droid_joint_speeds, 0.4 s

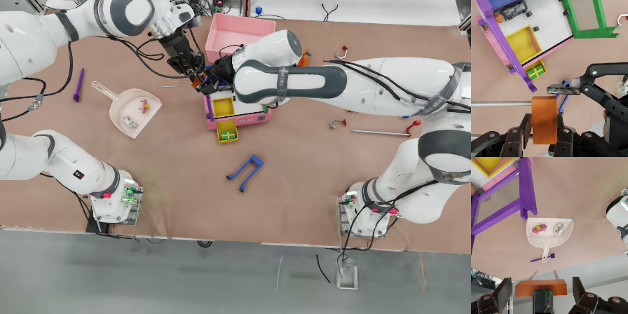R joints 81 7 -15 -116 55 166 129, 302 148 371, 12 75 -65, -95 27 14, 72. L joints -34 -18 -4 -129 -30 111 -11, 306 161 378, -25 -38 -89, -20 -88 43, 29. Camera -207 10 1090, 32 1 -95, 5 -100 1

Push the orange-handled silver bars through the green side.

[0.00, 0.00, 0.00, 0.00, 0.00, 0.01, -0.01, 0.79, 0.00, 0.00, 0.00, 0.00, 0.00, -0.01, 0.00, 1.00]
